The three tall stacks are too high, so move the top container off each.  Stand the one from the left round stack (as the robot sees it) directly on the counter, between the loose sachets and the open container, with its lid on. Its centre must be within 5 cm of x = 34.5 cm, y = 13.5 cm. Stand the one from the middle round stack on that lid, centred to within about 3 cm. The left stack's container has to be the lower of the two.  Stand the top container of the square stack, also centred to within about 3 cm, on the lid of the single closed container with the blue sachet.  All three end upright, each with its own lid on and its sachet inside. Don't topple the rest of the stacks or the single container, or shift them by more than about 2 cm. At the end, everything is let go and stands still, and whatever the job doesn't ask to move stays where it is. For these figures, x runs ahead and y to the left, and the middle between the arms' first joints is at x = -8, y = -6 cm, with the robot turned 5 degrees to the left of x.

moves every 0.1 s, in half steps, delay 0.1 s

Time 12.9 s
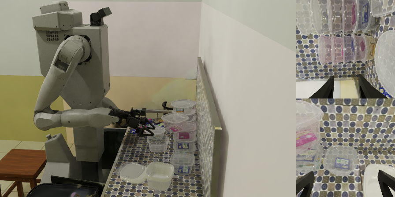C520 R508690626592537490490498401089e352680650 L497711729598506483494600501034e359669796

L571414465499518492500
L571416465499516494500
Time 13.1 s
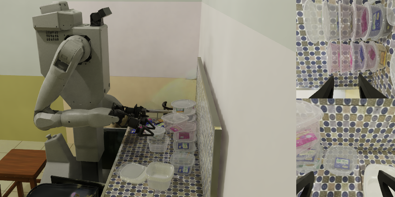C520 R508690626592537490490498401089e352680650 L505702724597504475496600500034e367672799

L571414465499516494500
L571412465499516492500
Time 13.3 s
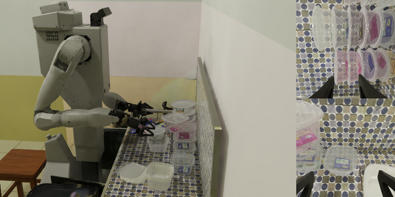C520 R508690626592537490490498401089e352680650 L512694720595503470497600500034e374674800

L573416466499510494500
L575420466500506496500
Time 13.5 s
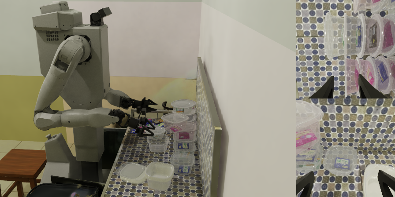C520 R508690626592537490490498401089e352680650 L519686717594502466498600501034e381676800

L557442472e563520487
L538466482
